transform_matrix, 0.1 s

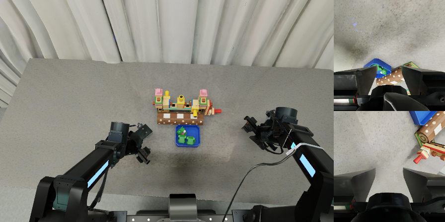R 324 -284 151, 37 26 -89, 61 66 44, 49. L 285 138 124, 29 -42 -86, 75 66 -7, 49. Camera 55 30 936, 43 1 -90, -1 -100 -2
right matrix: -0.703 0.609 0.367 0.324 0.705 0.661 0.256 -0.284 -0.087 0.439 -0.894 0.151; gripper: 0.049
left matrix: -0.596 0.749 0.290 0.285 0.621 0.658 -0.425 0.138 -0.509 -0.073 -0.857 0.124; gripper: 0.049

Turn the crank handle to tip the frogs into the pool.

right matrix: -0.778 0.530 0.337 0.305 0.601 0.785 0.152 -0.299 -0.184 0.320 -0.929 0.165; gripper: 0.050
left matrix: -0.719 0.608 0.336 0.278 0.499 0.788 -0.359 0.162 -0.483 -0.091 -0.871 0.138; gripper: 0.050
